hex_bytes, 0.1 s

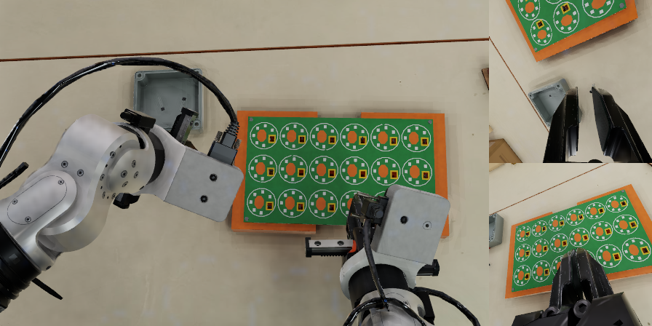R 62 617 124, -5 59 81, 100 7 1, 1. L -112 614 170, 23 95 22, -42 30 -85, 14. Camera 690, -8 96 26, 100 8 0

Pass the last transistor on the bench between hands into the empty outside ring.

7DC80A8197DC7DE808FFF7C880F85775A7DD86CD3B
